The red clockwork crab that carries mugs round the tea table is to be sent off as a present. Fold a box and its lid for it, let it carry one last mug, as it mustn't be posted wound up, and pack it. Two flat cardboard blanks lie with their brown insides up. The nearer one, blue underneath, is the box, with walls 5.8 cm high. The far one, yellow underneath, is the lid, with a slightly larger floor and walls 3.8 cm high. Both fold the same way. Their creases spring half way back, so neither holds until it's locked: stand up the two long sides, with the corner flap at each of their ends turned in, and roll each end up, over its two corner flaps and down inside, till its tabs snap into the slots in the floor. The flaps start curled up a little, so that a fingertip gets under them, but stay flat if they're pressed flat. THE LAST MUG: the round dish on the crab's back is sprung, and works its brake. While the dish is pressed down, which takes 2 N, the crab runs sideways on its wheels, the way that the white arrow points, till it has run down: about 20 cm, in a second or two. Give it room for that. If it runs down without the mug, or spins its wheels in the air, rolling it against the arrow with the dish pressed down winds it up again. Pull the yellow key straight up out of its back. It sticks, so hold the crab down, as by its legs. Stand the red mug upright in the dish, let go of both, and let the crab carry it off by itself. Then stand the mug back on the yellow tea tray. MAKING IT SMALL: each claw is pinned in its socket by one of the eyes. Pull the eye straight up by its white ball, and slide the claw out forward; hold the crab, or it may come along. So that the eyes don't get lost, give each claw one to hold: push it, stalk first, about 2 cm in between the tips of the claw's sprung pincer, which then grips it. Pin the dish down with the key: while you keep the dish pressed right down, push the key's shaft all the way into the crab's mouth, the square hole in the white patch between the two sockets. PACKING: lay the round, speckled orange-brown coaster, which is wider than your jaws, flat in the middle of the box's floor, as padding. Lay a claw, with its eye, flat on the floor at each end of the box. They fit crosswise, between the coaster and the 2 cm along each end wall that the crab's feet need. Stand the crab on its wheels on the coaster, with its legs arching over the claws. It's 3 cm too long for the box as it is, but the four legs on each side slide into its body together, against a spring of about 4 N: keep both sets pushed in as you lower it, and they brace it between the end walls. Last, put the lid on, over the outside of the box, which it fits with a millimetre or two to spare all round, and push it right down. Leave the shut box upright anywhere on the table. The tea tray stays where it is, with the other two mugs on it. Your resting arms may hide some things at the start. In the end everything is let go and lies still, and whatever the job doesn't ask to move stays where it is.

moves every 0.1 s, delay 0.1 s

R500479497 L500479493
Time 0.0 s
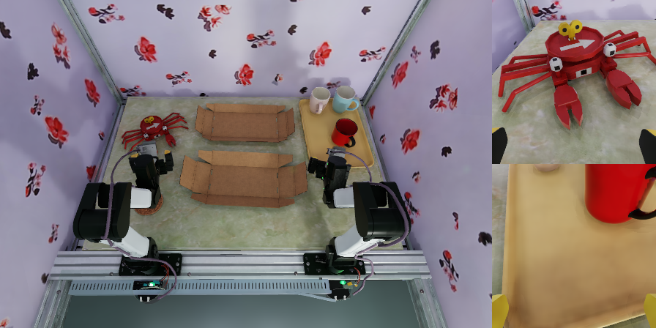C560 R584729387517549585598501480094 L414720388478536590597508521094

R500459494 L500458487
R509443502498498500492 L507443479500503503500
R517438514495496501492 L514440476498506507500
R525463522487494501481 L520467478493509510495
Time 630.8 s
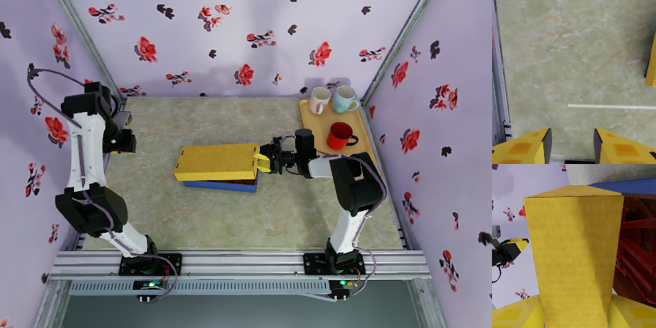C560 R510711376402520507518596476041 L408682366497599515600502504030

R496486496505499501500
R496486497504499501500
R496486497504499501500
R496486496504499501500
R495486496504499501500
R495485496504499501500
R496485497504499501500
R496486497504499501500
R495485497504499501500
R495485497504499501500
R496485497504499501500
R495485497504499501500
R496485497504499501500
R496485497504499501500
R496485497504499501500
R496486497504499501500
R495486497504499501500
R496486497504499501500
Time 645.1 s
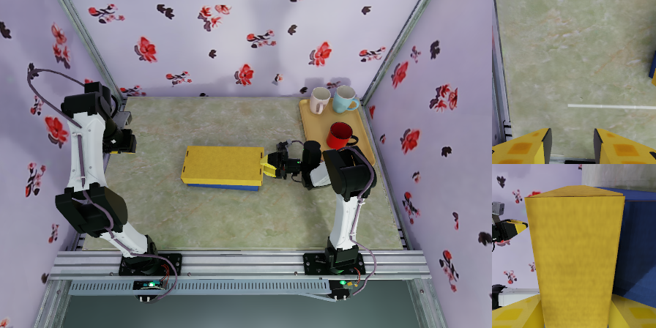C560 R517718375401508507508600501041 L408683366497599515600502504030

hold
hold
hold
hold
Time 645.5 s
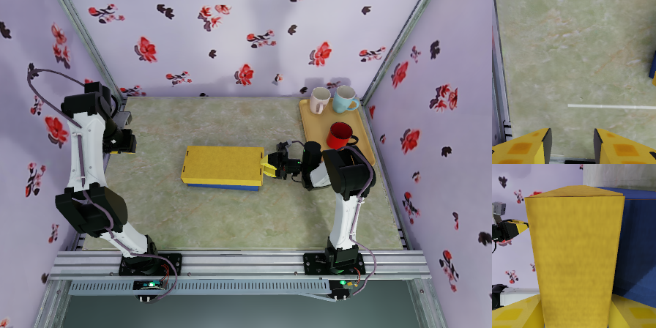C560 R517718375401507507507600500041 L408683366497599515600502504030

hold
hold
hold
hold
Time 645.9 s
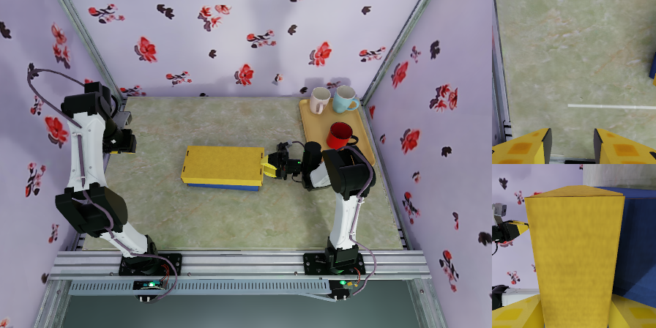C560 R517718375401507507507600499041 L408683366497599515600502504030

hold
R500502501 L514504504500505499496
R500504501 L528508508500510499500
R500504501 L529509509500511499500
R500505501 L534511510500513499494
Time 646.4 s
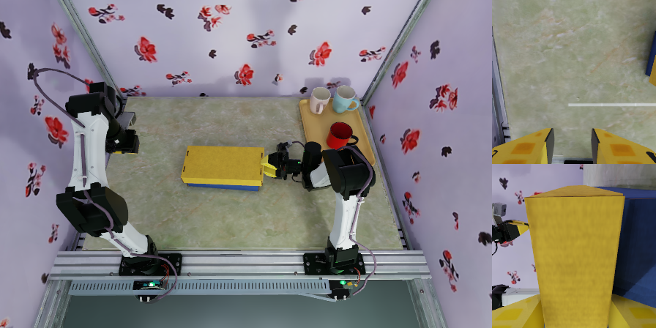C560 R517718375400507507507600499041 L414684366499599513600502496027

R500507501 L535511513502513499494
R500507501 L531510513502511499500
R499509500 L534511515502512499494
R499508500 L535512516502513498494
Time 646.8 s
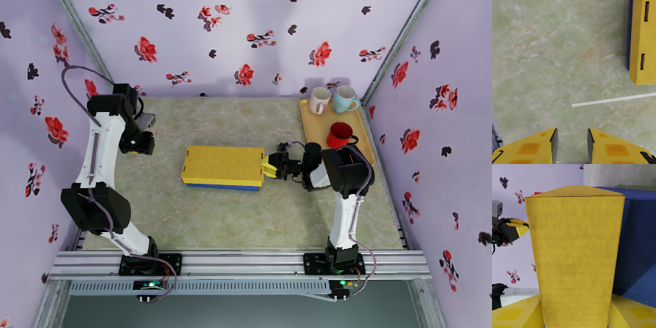C560 R517719375400506507506600500041 L422686368500599513599502485020

R499507500 L532512515502511498500
R499506500 L535513515501512498495
R499505500 L538513515502513498495
R499505500 L534511514502512497500
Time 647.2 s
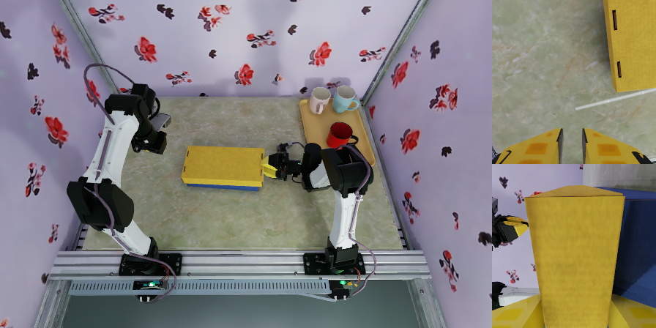C560 R517720375400506507506600500041 L432689371502599513596502473013

R499505500 L536511514502513497500
R499505500 L534511514502513497500
R499504500 L535511513501513497500
R499504500 L527507511502510497500
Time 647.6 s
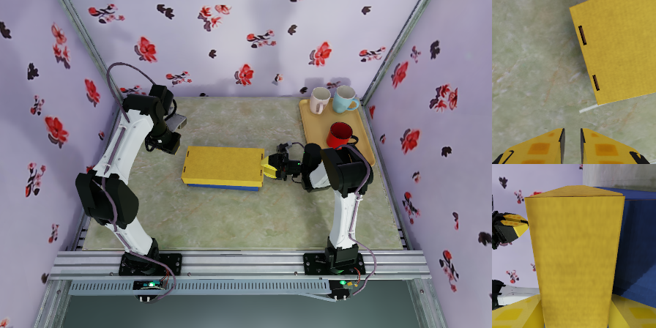C560 R517720375400506507506600500041 L443694374504599512592501460011

R499503501 L523504511502508496495
R499503500 L521501511503508496495
R499503500 L523501511503508496493
R499503501 L523500511503508496500
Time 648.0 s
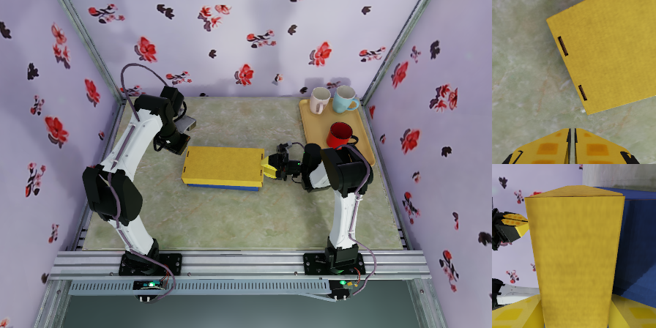C560 R517720375400506507506600500041 L447696375504599511589501455002

R499503501 L521498511504507496500
R499503500 L519496511504506496500
R499503500 L518496511504506496500
R499503500 L519496511504506496500
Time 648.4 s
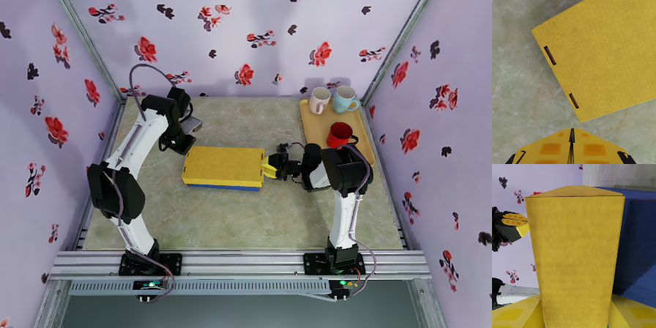C560 R517720375400506507506600500041 L451697376505599510587501451000

R499504500 L518497511504506496500
R499503500 L515496510504505496500
R499503501 L512495509503504496500
R499503501 L511494508503503496500
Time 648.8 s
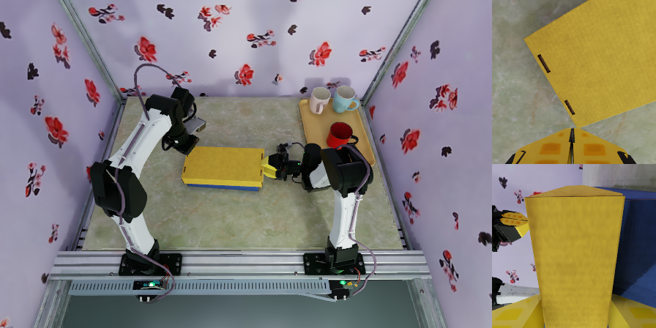C560 R517720375400506507506600500041 L452698377506599511586501448000

R499503501 L510494508503503496500
R499503500 L510495506503503496500
R499503500 L510495506503503496500
R499503500 L510496506503503496500
R499503501 L510496506503502496500
R499503500 L510496506503502496500
R499503501 L510496506503502496500
R499503501 L509496506502502496500
R499503500 L509496505502502496500
R499503500 L509496505502502496500
R499503500 L509496505502502497500
R499503501 L509496505502502497500
R499503501 L509496505502502497500
R499503501499501500514 L509496505502502497500
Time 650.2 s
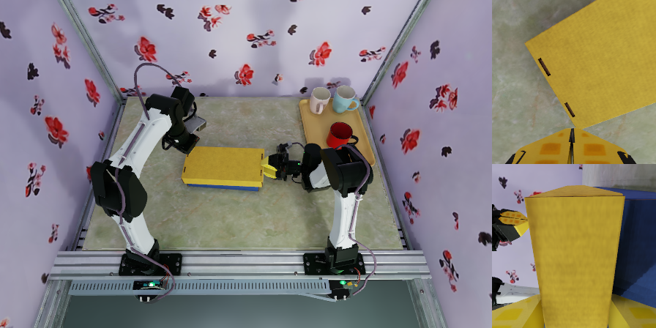C560 R517720375400506507506600500041 L453697378506599511585501448000

R499503501499501500509 L509496505502502497500
L508496505502502497500
R499496502 L506497504502502497500
R499494503 L503498503
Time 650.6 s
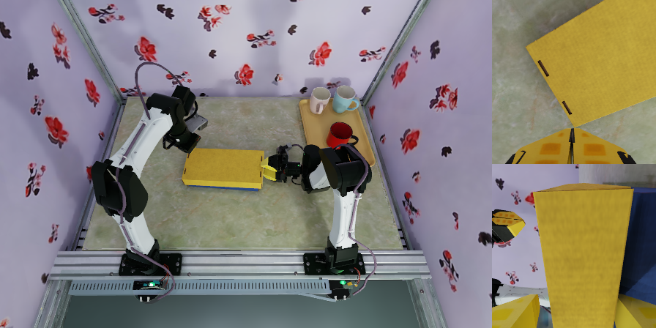C560 R517723375401507507507600497050 L455697378508599512585499447000

R499494503 L502499502
R499494503 L502499502
R508493502 L501499502
R517492501 L501499502
R525482499501500497500 L501499502
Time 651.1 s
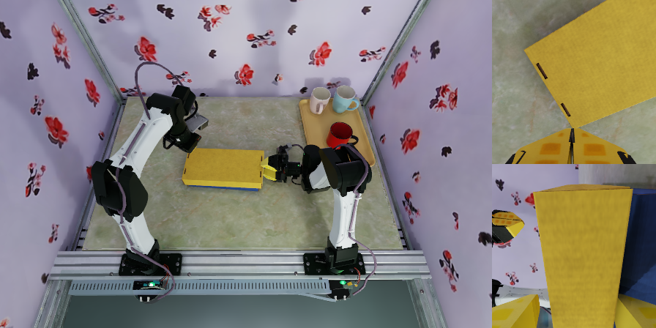C560 R518723375401507508507600497050 L455697378509599512585499447000

R530469497501499493500 L501499502
R521467495502497494500 L501499502
R517464492501496492500 L501499502
R517469488496497489500
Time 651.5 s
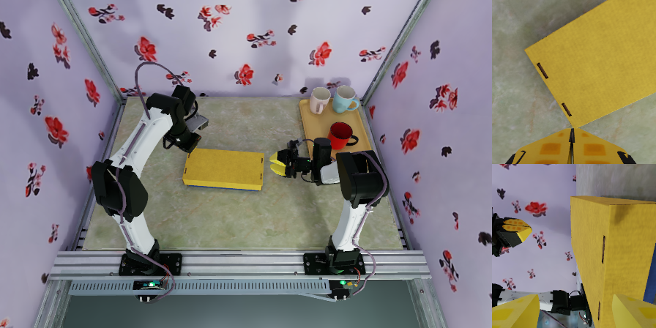C560 R526716377402513513513599499050 L455697378509599512584499446000

R519469486494498488500
R523462485494502486500 L513502500
R526460482494506484500 L526504500
R522469481493506486500 L528505500
